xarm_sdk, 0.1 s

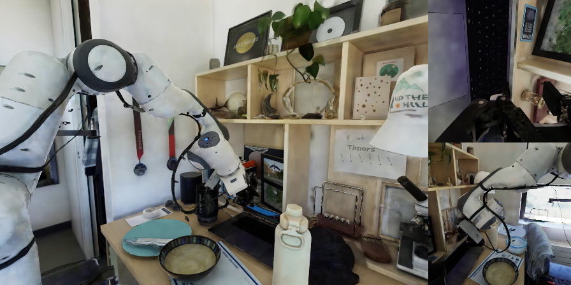R 690 -77 179, 66 2 -75, 75 4 66, 44. Camera 70 -559 502, 65 75 -13, 75 -66 -1
arm.set_servo_cartesian([690.1, -76.9, 179.0, 138.7, 0.7, 92.4])
arm.set_gripper_position(418)

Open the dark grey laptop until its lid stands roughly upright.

arm.set_servo_cartesian([740.1, -71.8, 220.7, 134.5, 0.0, 92.8])
arm.set_gripper_position(374)
